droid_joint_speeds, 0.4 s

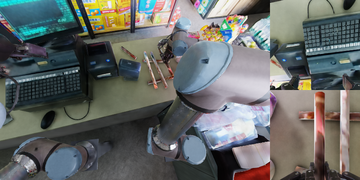R joints 74 -68 103 -125 -90 -27, 593 -313 69, 0 0 -100, -20 98 0, 22. L joints 71 -126 111 -103 -82 -16, 377 332 421, 48 -1 -88, 1 100 -1, 87. Camera 77 2 761, 38 -7 -92, -9 -100 4

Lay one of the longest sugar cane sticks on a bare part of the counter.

[0.20, 0.44, -0.71, 0.26, -0.01, -1.01, 1.00, 0.00, 0.00, 0.00, 0.00, 0.00, 0.00, 0.00]
